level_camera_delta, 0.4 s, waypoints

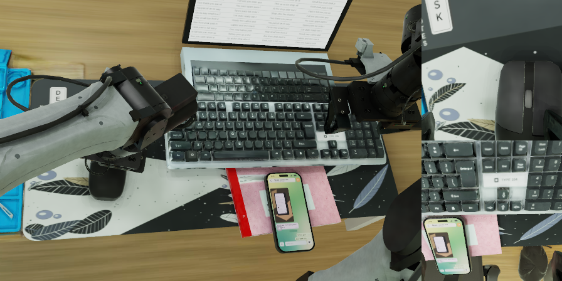R 391 597 331, -1 100 -2, 100 1 10, 97. L -29 693 290, -27 93 24, 96 29 -1, 85. Camera 751, 21 89 41, 97 -23 0

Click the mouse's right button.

R498490499500500500501 L500507504503499499501
